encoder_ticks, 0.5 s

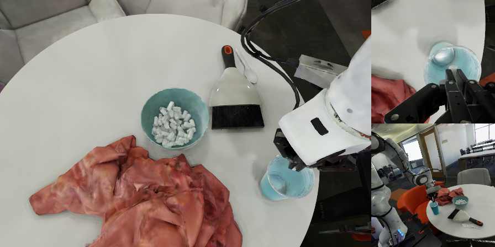R joints -29 1 29 -155 -1 155 -70, 398 6 154, -3 0 -100, -94 34 2, 9. Camera 599 162 606, 3 -45 -89, -100 -7 0
1721,2055,2378,280,2036,3806,1248,9

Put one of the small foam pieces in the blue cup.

1736,2031,2390,265,2074,3819,1277,0
